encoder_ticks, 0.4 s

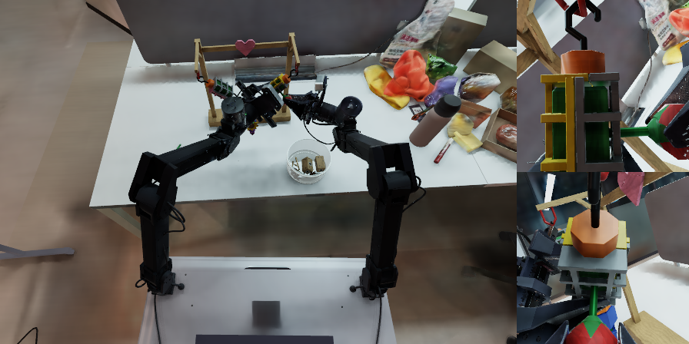R joints 8 124 82 61 -61 36, 511 -66 239, 32 94 14, 90 -25 -35, 30. L joints -29 116 82 36 8 40, 533 -14 257, 80 -60 2, -46 -63 -63, 38. Camera -95 13 865, 48 2 -87, 1 -100 -1
2135,3455,2976,2747,1353,2461,30,1714,3371,2986,2458,2137,2505,38

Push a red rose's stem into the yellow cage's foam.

2136,3452,2974,2747,1360,2458,44,1714,3373,2986,2458,2139,2504,0
